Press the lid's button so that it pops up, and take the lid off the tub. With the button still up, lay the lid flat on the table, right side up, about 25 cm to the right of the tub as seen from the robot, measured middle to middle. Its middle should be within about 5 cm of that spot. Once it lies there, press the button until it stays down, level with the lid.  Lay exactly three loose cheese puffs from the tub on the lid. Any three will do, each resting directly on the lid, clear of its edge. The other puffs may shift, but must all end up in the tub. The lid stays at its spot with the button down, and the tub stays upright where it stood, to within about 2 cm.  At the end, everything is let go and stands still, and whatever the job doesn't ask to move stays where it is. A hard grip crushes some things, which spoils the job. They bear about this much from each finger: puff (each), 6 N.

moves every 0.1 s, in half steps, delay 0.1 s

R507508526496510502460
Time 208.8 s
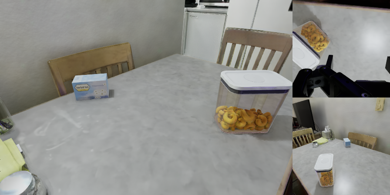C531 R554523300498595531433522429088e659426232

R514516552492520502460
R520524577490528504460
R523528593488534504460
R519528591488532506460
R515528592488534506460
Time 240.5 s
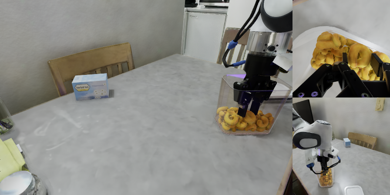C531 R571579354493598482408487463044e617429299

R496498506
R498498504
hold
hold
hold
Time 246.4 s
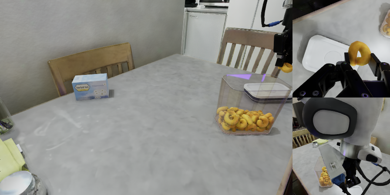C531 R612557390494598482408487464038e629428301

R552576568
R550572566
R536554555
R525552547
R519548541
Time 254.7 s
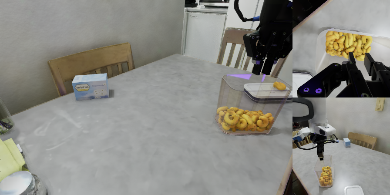C531 R572548357495599489401494489023e627419277

R498500514508500498500
R496500508
R498500504
hold
hold
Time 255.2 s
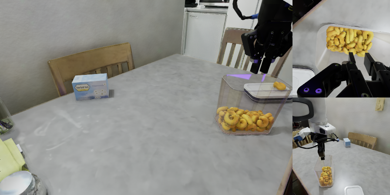C531 R572547359496600493401496489023e626419277

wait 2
R498528498500504500494
R496556498500508498494
R494584496498508498500
R492604496498506498500
R492590498
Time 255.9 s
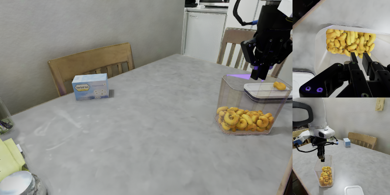C531 R572553358497600494400496492017e625420279

R492590500
R492580500
R492576502
R492558502
R494552502
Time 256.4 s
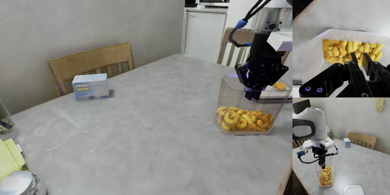C531 R572567357497600494400496493017e621423287

R494544502
R494542504
R496540502
R496536502
R496534502
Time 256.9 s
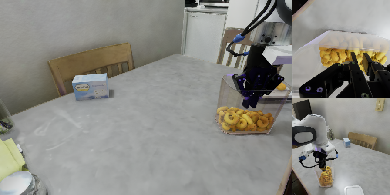C531 R571573356497600494400496493017e619425292

R496532504
R496532504
R498530504
R498524504
R498520506
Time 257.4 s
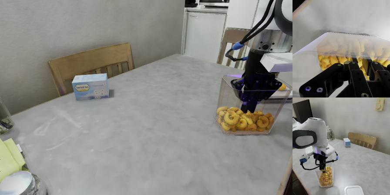C531 R571577356497600494400496493017e618427294

R498514506
R498512506
R498512506
R498512506
R498512506
R496510508
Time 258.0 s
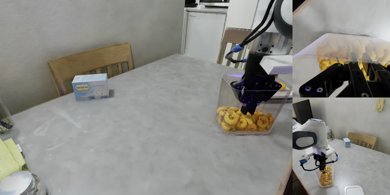C531 R571578355497600494400496493017e617427295

R498506508
R498502506
hold
hold
hold
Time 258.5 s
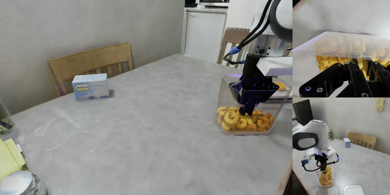C531 R571579357497600493400496493017e616428297

hold
hold
R502498498
R502498498
R502498498
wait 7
R502498498498500500493
R502498498498500500493
R502498498500500500495
hold
hold
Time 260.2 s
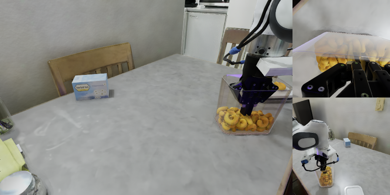C531 R571579356497600493400497493010e616428297

hold
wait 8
R500500500500500500506
R500500500500500500506
hold
hold
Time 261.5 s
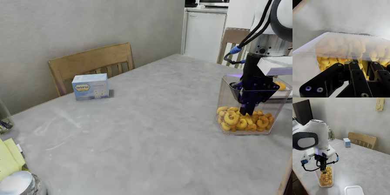C531 R571579356497600493400497493016e616428296

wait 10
R500504502
R500510502
R500514502
R500518500
R498518502
R496518504
R496518506
R494516506
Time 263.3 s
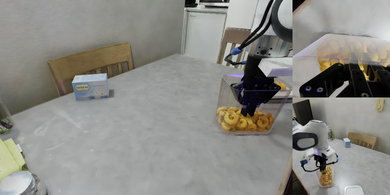C531 R571580356497600493400497493016e616428297

R494516506500500500495
R494516506500500502495
R494516506
R494514508
R494512506
R494506506
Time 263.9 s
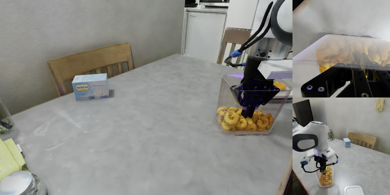C531 R571581355497600493400497493011e616429297

R496504506
R496504506
R496504506
R496504506
R496506504
R498508502
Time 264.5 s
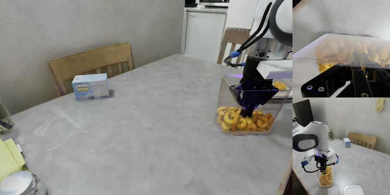C531 R571581356497600493400497493011e616429298

R498508500
R500510500
R500510500
R500510500
R500510500
R500510500
R500510500
R500510500
R500510500
R500510500
R500498500
R500486502
R502458502
R504432502
R506402500
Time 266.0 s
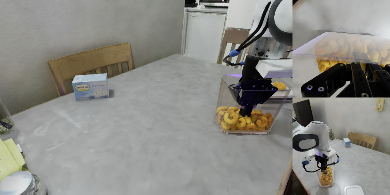C531 R571580357497600494400496493011e616428297

R510376494
R510354490
R510344488
R512340486
R512340486
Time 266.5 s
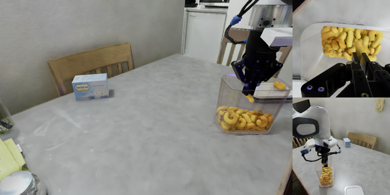C531 R570562361497600494400496493011e621423288

R511382482
R511424478
R509462474
R509482474
R509488476
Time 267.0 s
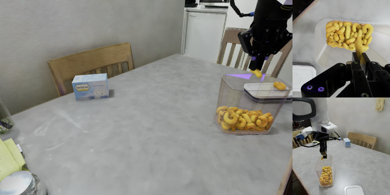C531 R571547362497600495400496493011e626420278

R509488476
R507486480
R505486484
R506488490
R504494492
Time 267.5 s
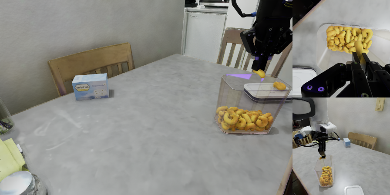C531 R572546360497600492400496493011e626419277

R502498496
hold
hold
R498504504
R498502504
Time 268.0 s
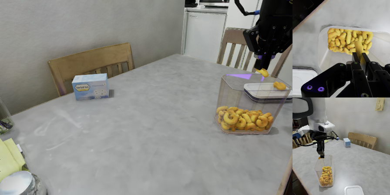C531 R572545358497600493400496493011e627419275

R498502504
R498502504
R496502504
R496502504
R496502504
R498502504
R498502504
R498502504
R498502504
R498502504
R515502528
R530502551
R546502575
R557502586
R559502588
R559506586
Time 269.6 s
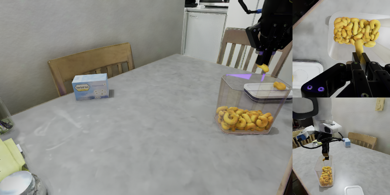C531 R578545368495600493400495494011e627420279

R559510584
R557512580498498494500
R556524578498498494500
R556534576498496494500
R556544574498496494500
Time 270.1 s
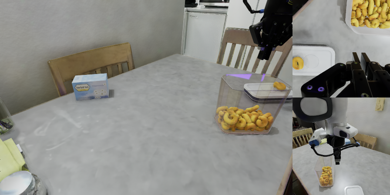C531 R588547383494600494400494495011e627423289

R552558570498496494500
R546568567498496494500
R540574565500496494500
R536580563500496494500
R536582561502496494500
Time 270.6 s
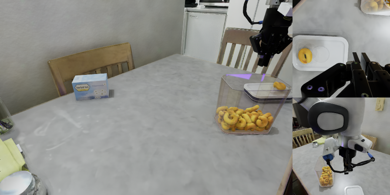C531 R597558394495600492400494495011e626428301

R536578559502496496500
R527558545502496496500
R523550537
R517542531
R515538528
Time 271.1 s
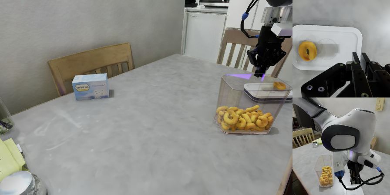C531 R602571401495600492400495495011e625436312

R513536524
R511532518
R508528514
R508522512
R506520510
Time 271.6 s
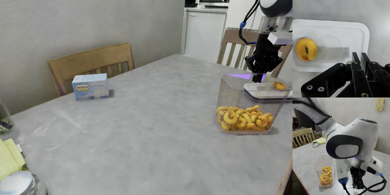C531 R603577404495600492400495495011e624440316

R506518510
R506518508
R506514508
R506510506
R506504506
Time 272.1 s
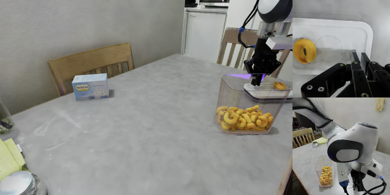C531 R603580404496600492400495495011e624441318

R506500506
R504498506
R504498506
R504498504
R504500504
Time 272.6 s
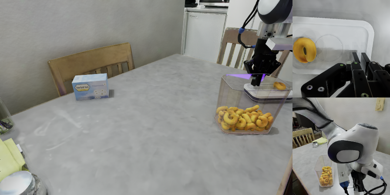C531 R604581404496600493400495494011e624442318

hold
hold
hold
hold
hold
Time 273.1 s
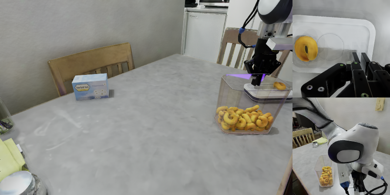C531 R604581405496600493400496493011e624442318

hold
hold
hold
R500472498500502498507
R498444496500502498507
R483410473498504498505
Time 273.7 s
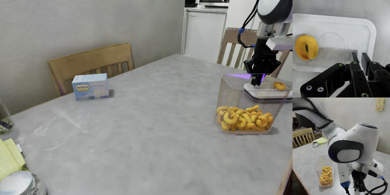C531 R604580406497600494400497492016e623441318

R468382445496504498500
R455368417496504496500
R449368396496504496500
R446378378496504496500
R446390368496504496500
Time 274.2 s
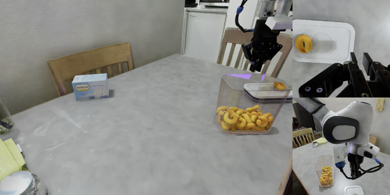C531 R596563401498600494400498493018e623433308

R450416370496504496500
R454436373496504496500
R460454381496504496500
R462470385496504496500
R463478389496504496500
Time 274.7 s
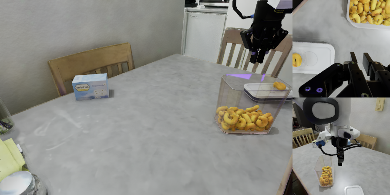C531 R584550383500600493400499494018e624425293

R465484395496504496500
R477486417496504496500
R484488426
R488488434
R490490438
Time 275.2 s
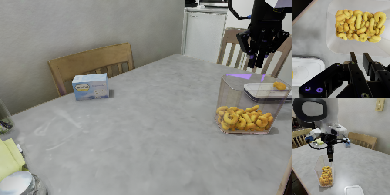C531 R576549371501600492400500495018e624422286

R490490442
R492490448
R497490454
R499490456
R499490458
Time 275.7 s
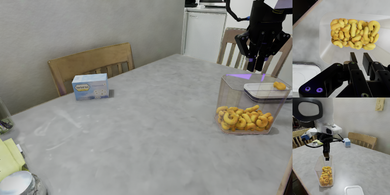C531 R573549365501600491400501495018e624421283

R497490460
R497490462
R499490466
R503490470
R505492474
